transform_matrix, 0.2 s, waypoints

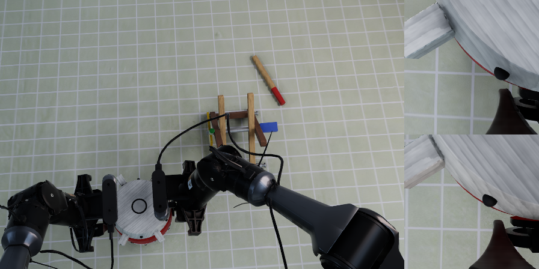R 238 76 67, -9 33 -94, 100 5 -8, 36. L 229 227 68, 10 -33 -94, -99 -5 -9, 37. Camera -5 42 1074, 37 -2 -93, -4 -100 0
right matrix: -0.022 0.996 -0.090 0.238 0.941 0.051 0.335 0.076 0.338 -0.077 -0.938 0.067; gripper: 0.036
left matrix: 0.019 -0.995 0.101 0.229 -0.942 -0.052 -0.332 0.227 0.335 -0.088 -0.938 0.068; gripper: 0.037

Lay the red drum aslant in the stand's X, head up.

right matrix: -0.060 0.997 0.044 0.253 0.938 0.041 0.344 0.060 0.341 0.062 -0.938 0.145; gripper: 0.000
left matrix: -0.032 -0.971 0.235 0.243 -0.942 -0.049 -0.331 0.211 0.333 -0.232 -0.914 0.146; gripper: 0.000
